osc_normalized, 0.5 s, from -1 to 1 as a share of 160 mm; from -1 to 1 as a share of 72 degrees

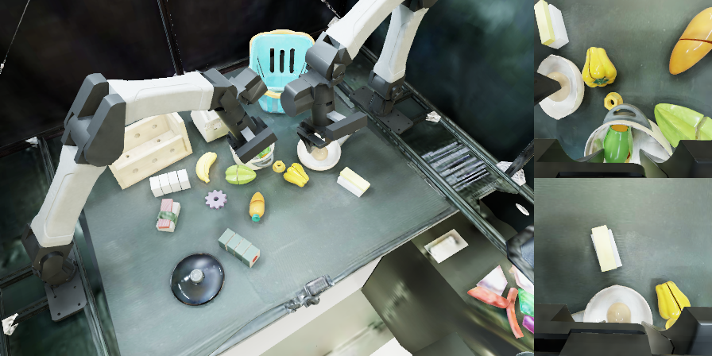R -37 -199 59, -36 1 -93, 4 100 0, 53. L 60 -71 42, -26 -33 -90, 2 94 -35, 49. Camera -477 229 781, 48 -30 -82, -53 -85 0

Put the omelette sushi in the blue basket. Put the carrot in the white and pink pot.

[-0.640, 0.001, 0.039, 0.121, 0.033, 0.181, -0.42, -0.206, 0.147, 0.315, 0.020, 0.105, 0.407, -0.38]
